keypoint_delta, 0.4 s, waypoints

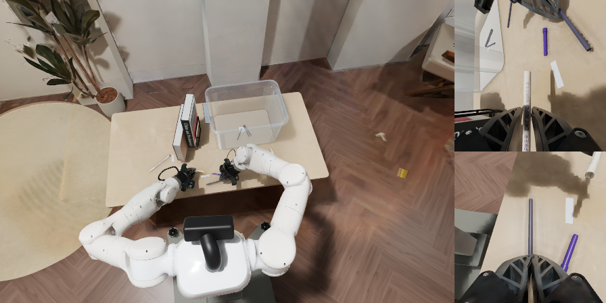R -39 1339 549, -53 83 -16, -28 0 96, 4. L -182 1296 582, 44 61 66, -10 76 -64, 9. Camera 1360, 0 88 47, 100 0 0

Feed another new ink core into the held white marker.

R534511487435452548450451541 L500500500501493506499507494
